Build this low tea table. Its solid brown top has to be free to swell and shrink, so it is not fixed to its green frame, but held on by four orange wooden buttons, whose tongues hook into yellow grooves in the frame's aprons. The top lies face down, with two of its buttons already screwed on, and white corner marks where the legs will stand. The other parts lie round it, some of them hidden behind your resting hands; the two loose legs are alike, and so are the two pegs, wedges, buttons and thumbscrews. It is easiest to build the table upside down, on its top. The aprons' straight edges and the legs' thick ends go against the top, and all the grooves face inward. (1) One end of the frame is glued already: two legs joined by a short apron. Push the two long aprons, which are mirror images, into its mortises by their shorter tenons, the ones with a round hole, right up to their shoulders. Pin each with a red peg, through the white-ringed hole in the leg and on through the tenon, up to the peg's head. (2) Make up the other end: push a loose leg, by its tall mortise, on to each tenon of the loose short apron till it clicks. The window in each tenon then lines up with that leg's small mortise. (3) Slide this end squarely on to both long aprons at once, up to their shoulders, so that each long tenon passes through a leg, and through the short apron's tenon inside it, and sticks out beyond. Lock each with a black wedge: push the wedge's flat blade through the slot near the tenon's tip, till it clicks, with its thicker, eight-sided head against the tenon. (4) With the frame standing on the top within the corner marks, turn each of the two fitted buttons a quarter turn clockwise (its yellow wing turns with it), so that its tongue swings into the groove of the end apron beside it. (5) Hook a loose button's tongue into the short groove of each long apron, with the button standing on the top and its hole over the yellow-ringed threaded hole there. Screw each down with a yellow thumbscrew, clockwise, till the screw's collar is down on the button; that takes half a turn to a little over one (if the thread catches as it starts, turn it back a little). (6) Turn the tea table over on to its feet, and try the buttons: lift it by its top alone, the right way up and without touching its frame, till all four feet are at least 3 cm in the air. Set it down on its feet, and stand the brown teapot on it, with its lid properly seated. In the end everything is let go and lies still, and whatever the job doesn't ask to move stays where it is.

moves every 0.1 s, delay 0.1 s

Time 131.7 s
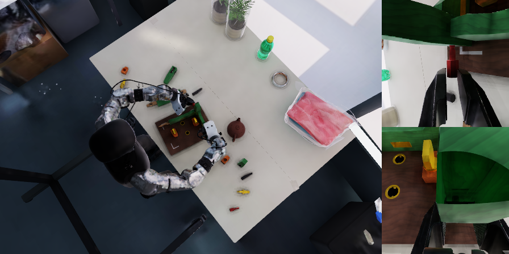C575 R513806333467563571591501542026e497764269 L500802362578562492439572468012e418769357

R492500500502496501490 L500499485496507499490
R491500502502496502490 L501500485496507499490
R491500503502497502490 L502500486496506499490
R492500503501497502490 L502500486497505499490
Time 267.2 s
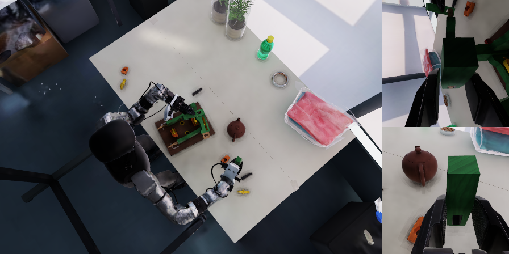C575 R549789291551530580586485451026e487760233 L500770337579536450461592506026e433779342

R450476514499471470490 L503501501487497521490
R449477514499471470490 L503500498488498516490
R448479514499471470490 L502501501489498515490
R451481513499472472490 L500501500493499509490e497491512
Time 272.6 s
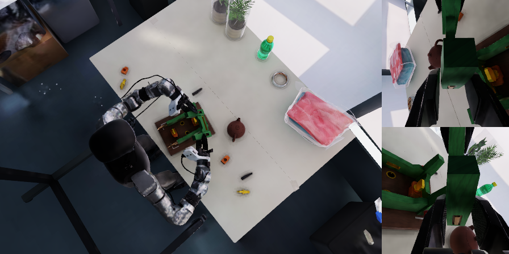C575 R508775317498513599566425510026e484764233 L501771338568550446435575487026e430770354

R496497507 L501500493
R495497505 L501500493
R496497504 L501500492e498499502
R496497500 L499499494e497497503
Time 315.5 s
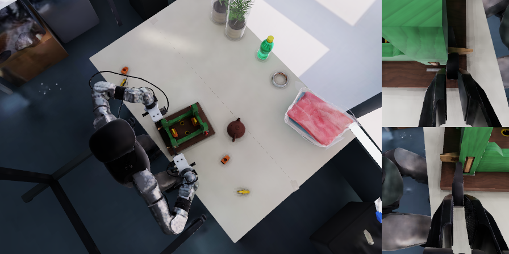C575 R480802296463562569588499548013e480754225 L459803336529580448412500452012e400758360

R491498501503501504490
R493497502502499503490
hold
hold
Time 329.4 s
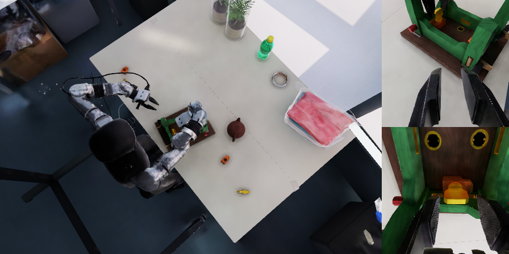C575 R501799339499600500454499589042e486745301 L458788352581549466462500408023e381746352

hold
R500500500500500500460
R500500500500500500460
R500500501500500500473
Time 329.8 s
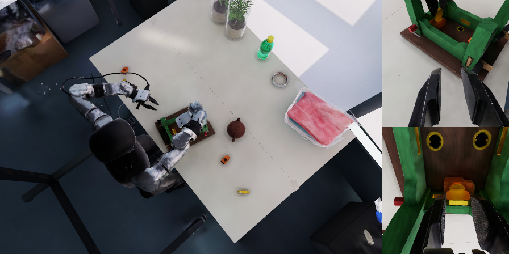C575 R502800339499600500454500589028e485745302 L458788352581549466462500408023e381746352

R499500501500500500473
R499500501500500500473
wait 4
R499500501500515501490
R498500501500530501490
R501500499501542501490e459497522
R502500497501545501490
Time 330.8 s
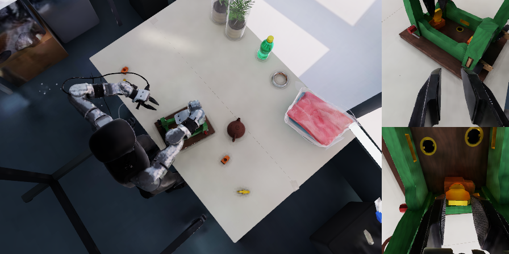C575 R500800340500600499473501596028e479745306 L458788352581549466462500408023e381746352

R507500498499545502490
R507500498499531502490
R506500498500516501490
R505500498500506499490e502495500
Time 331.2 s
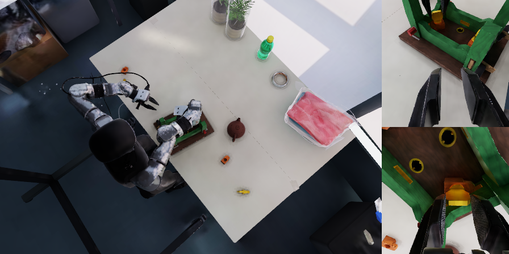C575 R500800341496600500514501599028e472744309 L458788352581549466462500408023e381746352

R505500498500503499490
R505499498
R505500498
R505500498
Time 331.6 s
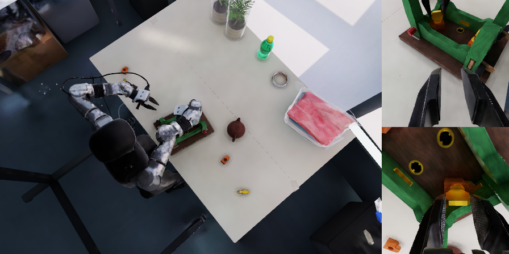C575 R500800341496600500517501599028e472743309 L458788352581549466462500408023e381746352

R504500498
R504500498
R504500498
R503499499500501499514
R503499499500501499514
R503486498500500499511
R501474499
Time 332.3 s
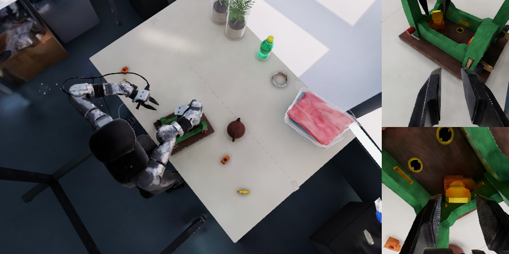C575 R501799340497600501518500598040e472742309 L458788352581549466462500408023e381746352

R500462500499488500500
R497475500499488500500
R495489499500491499500e502484498
R495481499501486498500e503477496
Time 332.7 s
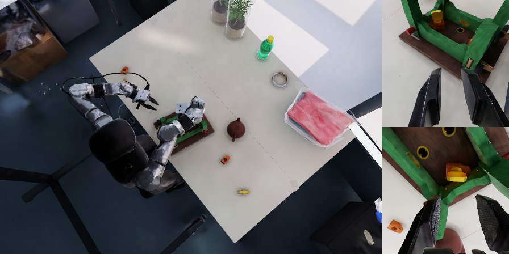C575 R503790340498600500511500599040e474735308 L458788352581549466462500408023e381746352

R495476500502475497500
R495478499503466496500
R494488499502462496500
R495491499502461496500
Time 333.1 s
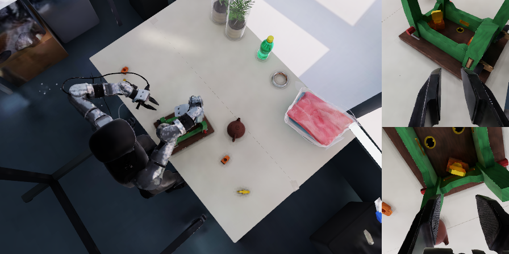C575 R502783340501600503484498599040e475729307 L458788352581549466462500408023e381746352

R496496500502461495500
R497501499502461495500
R497506498501461494500
R498508496500461494500
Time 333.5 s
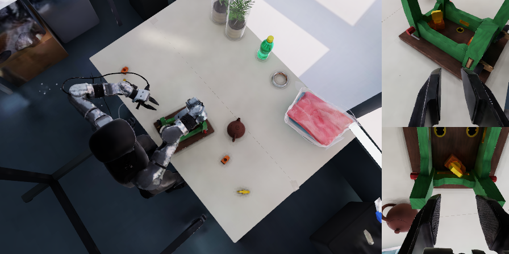C575 R502783341503599510443494582040e478730306 L458788352581549466462500408023e381746352

R500511496497463494500
R500509493497476495500
R500509497498477496500e478519511
R498506496501485496500e461542517
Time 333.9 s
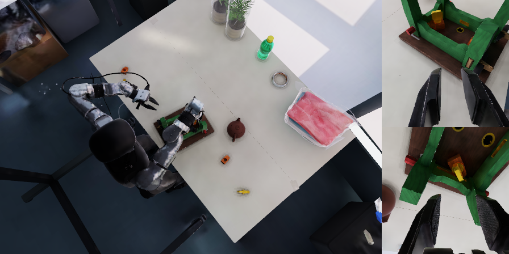C575 R502786340504599511417497555040e481733305 L458788352581549466462500408023e381746352

R497510497503480496500e461571512
R491511502506476497500e450586514
R497504508509474494500e431580524
R504500514507476493500e416564536
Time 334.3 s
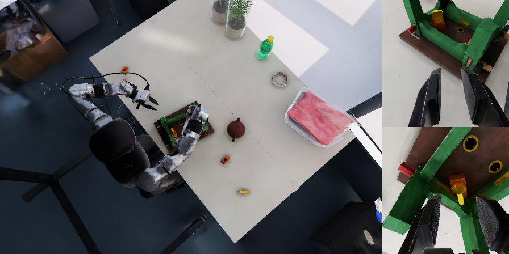C575 R501794337502599510406498534040e491741298 L458788352581549466462500408023e381746352

R503502509502486496500e411559541
R505499504500494496500e412557540
R501495504e414556538
R498495505e415556537
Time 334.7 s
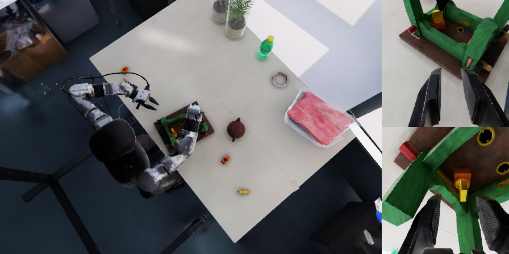C575 R502795339504599513402502520040e491742297 L458788352581549466462500408023e381746352

R497495505e414556537
R497495505e414556537
R498496504e415556537
R499497503e415557537
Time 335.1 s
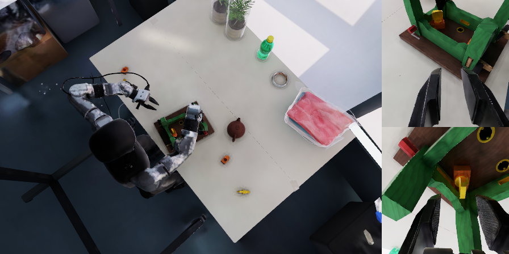C575 R502794340504599514402502519040e491742298 L458788352581549466462500408023e381746352

R499498501e415558536
Re416558536
Re416558536
Re416558536
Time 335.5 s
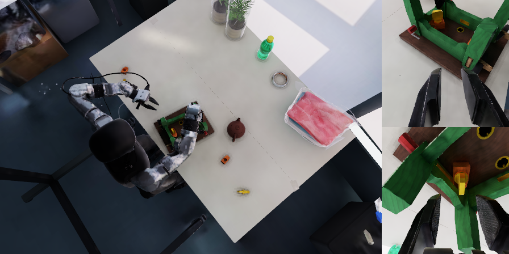C575 R502793340505599515402502519040e491742298 L458788352581549466462500408023e381746352

Re415558536
Re415558536
Re416558536
Re415558536
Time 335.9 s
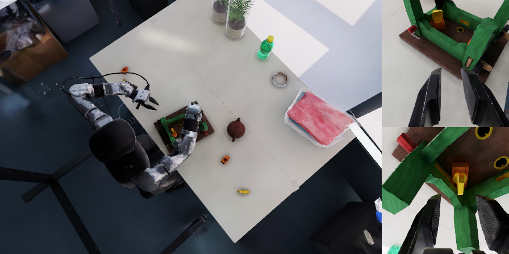C575 R502793340504599515402502519040e491742298 L458788352581549466462500408023e381746352

R498499499
R496496499502500501500
R496503500
R496509502
R498510503
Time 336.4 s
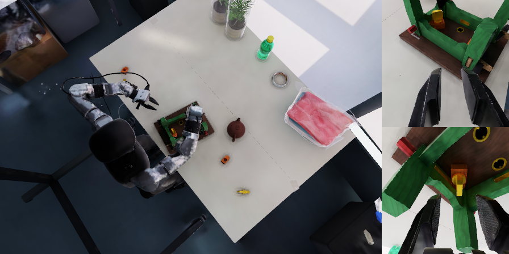C575 R501794339504599516402500519040e492742296 L458788352581549466462500408023e381746352

R499509504
R501509503e499496502
R502510502e499495502
R501509502
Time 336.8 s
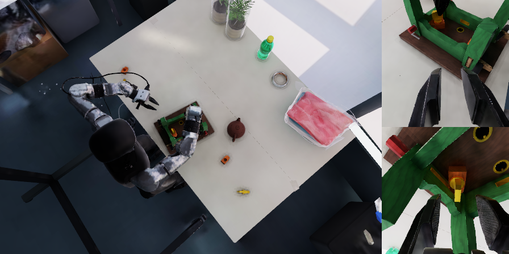C575 R501797340504599516402501518040e492743297 L458788352581549466462500408023e381746352

R501507501
R502505502
R501506502
R501505502
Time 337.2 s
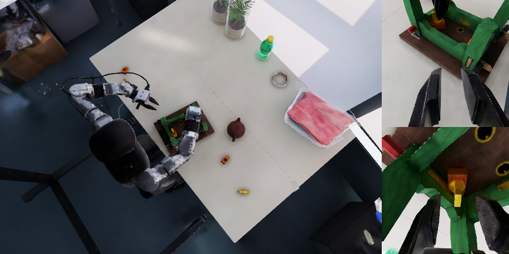C575 R500799341503599516402500518040e492743297 L458788352581549466462500408023e381746352

R502503501
R502502500
R502502500
R502502501e499496502
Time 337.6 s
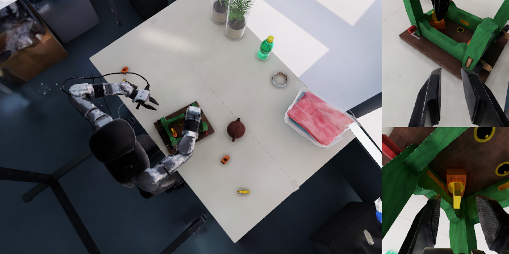C575 R500800341503599516402500518040e491743297 L458788352581549466462500408023e381746352

R502502500e499496502
R502502501
R501502500
R501502500
